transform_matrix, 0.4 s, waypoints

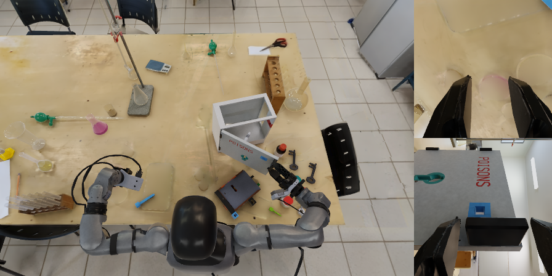R 259 -267 226, 74 67 0, -1 0 100, 65. L 238 311 153, 28 -4 -96, -91 32 -27, 33. Camera -12 -25 1024, 44 1 -90, 0 -100 -1
right matrix: -0.672 -0.010 0.741 0.259 0.741 0.005 0.672 -0.267 -0.010 1.000 0.004 0.226; gripper: 0.065
left matrix: -0.319 -0.907 0.276 0.238 -0.946 0.322 -0.036 0.311 -0.056 -0.273 -0.960 0.153; gripper: 0.033

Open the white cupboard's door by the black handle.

right matrix: -0.669 -0.001 0.744 0.250 0.744 0.005 0.669 -0.278 -0.004 1.000 -0.003 0.225; gripper: 0.066
